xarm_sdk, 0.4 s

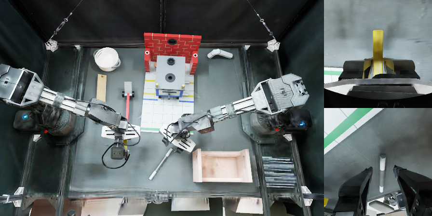R -121 -37 45, -19 13 -97, -60 -80 1, 37. L -73 166 48, -9 0 -100, 0 100 0, 16. Camera -256 16 965, 33 -1 -95, -1 -100 1
right.set_servo_cartesian([-120.8, -36.6, 44.6, 179.5, 13.3, -36.8])
right.set_gripper_position(501)
left.set_servo_cartesian([-73.4, 165.5, 47.9, -180.0, -5.0, 179.8])
left.set_gripper_position(216)

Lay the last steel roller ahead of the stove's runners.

right.set_servo_cartesian([-128.0, -30.7, 47.9, 180.1, 14.4, -36.6])
right.set_gripper_position(508)
left.set_servo_cartesian([-75.8, 167.4, 19.5, -180.6, -4.8, 179.3])
left.set_gripper_position(0)
